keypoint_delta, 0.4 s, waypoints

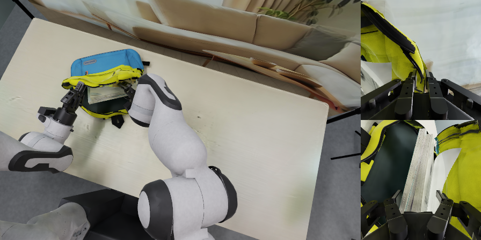R -256 913 361, -72 46 52, -24 -87 43, 64. L -389 788 328, 46 -20 86, 1 -97 -23, 15. Camera 1003, 0 97 24, 100 0 0

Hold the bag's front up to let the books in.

R484487510523518493492533475 L499504496501519505500490498
